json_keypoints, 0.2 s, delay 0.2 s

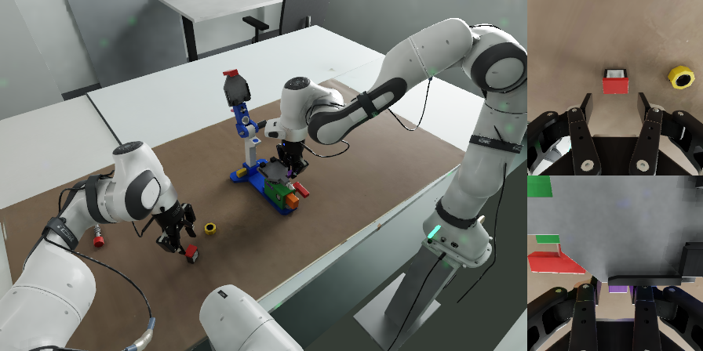R 415 -31 88, 0 -1 -100, 100 1 0, 32. L 373 388 79, -21 -14 -97, 55 -84 0, 58. Camera -175 522 868, 57 -42 -70, -59 -81 0
{"right": {"points": [414.6, -29.7, 208.1, 388.6, -31.0, 88.1, 440.5, -30.6, 88.0]}, "left": {"points": [398.4, 404.7, 194.7, 394.4, 355.2, 78.7, 351.6, 420.5, 78.6]}}

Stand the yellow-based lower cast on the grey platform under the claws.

{"right": {"points": [417.2, -33.3, 208.0, 391.2, -34.4, 88.1, 443.3, -34.3, 88.0]}, "left": {"points": [398.4, 404.7, 194.7, 394.5, 355.0, 78.6, 351.5, 420.6, 78.5]}}
